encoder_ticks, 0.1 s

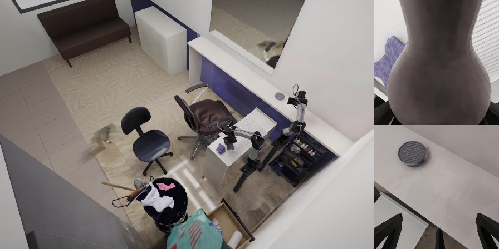R joints -55 64 80 -66 0 0, 158 -459 592, 37 -53 -76, -82 -57 -1, 89. L joints 10 95 67 -64 6 39, 280 263 378, 0 -10 -99, -48 -87 9, 66. Camera -263 1209 2139, 45 -35 -82, -61 -79 0
1417,2774,2956,1301,2045,2047,89,2163,3124,2812,1323,2112,2489,66

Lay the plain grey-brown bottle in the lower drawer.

1417,2774,2956,1301,2045,2047,90,2402,3185,2881,1153,2068,2688,25
